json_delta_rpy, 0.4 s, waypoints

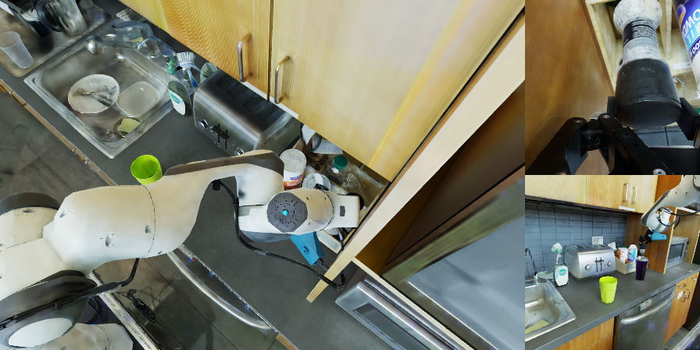R 670 -268 344, 59 -14 -79, 23 97 -1, 58. Camera 276 -331 1181, 35 30 -89, 66 -75 1

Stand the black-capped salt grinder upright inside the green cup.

{"arm": {"position": {"x": 4.6, "y": 0.8, "z": 25.4}, "rotation": {"roll": -0.2, "pitch": -0.2, "yaw": -0.7}, "grip": 0.20}}
